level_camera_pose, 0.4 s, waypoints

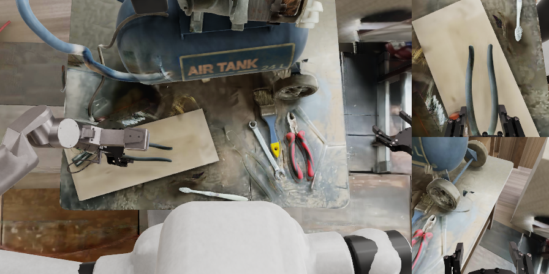R 445 940 204, -38 56 73, 89 0 46, 70. L -196 1014 149, 41 91 -4, -7 -1 -100, 49. Camera 1100, 0 98 18, 100 0 0
R611735301462556573589500546070 L451753287541591496493499400049

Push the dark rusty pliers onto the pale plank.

L438753279547588510522499402005
